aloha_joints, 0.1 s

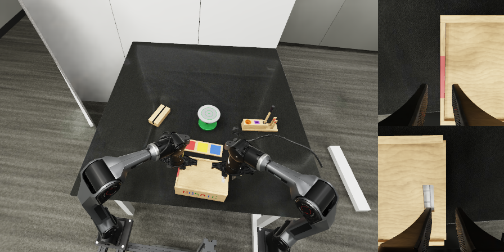R joints 47 91 -66 -3 68 51, 220 -135 133, -1 0 -100, -10 -99 0, 26. L joints -43 99 -72 5 63 -43, 245 87 139, 8 -2 -100, -10 -99 1, 24. Camera -137 33 999, 57 2 -82, 6 -100 2
[-0.743, 1.722, -1.259, 0.079, 1.107, -0.748, 0.23, 0.815, 1.585, -1.146, -0.058, 1.195, 0.882, 0.24]

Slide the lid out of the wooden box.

[-0.751, 1.730, -1.267, 0.080, 1.113, -0.755, 0.22, 0.816, 1.586, -1.148, -0.059, 1.195, 0.885, 0.23]
